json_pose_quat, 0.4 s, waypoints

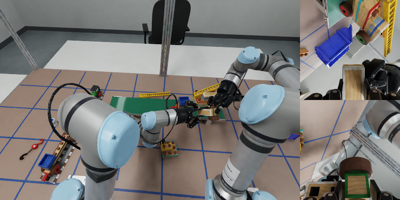R 379 -231 300, -78 52 -34, -58 -43 69, 44. L 392 -183 272, 39 -89 -21, 70 14 69, 31. Camera -110 57 897, 67 3 -74, 6 -100 1
{"right": {"position": [0.379, -0.231, 0.300], "rotation": [0.069, 0.623, -0.531, -0.570], "gripper": 0.044}, "left": {"position": [0.392, -0.183, 0.272], "rotation": [0.617, 0.644, 0.438, -0.114], "gripper": 0.031}}

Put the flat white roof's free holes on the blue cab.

{"right": {"position": [0.402, -0.247, 0.310], "gripper": 0.047}, "left": {"gripper": 0.000}}
